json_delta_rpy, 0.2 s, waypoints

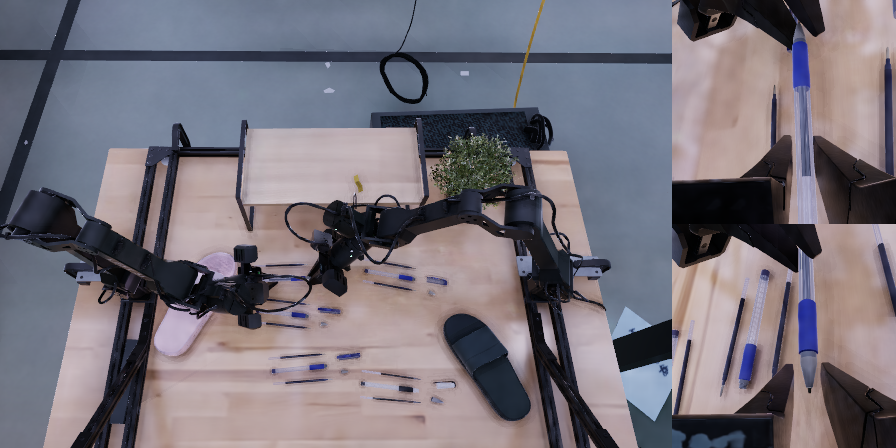R 15 66 44, -37 69 -62, 88 4 -48, 13. L 10 152 49, 39 -66 -64, -87 -5 -48, 9. Camera -300 20 1051, 41 -1 -91, 0 -100 1

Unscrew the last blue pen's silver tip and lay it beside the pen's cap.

{"right": {"position": {"x": 0.5, "y": 0.6, "z": 0.2}, "rotation": {"roll": 1.0, "pitch": -11.9, "yaw": -0.6}, "grip": 0.00}, "left": {"position": {"x": 0.3, "y": 0.2, "z": 0.6}, "rotation": {"roll": -0.6, "pitch": 11.9, "yaw": -0.2}, "grip": 0.00}}
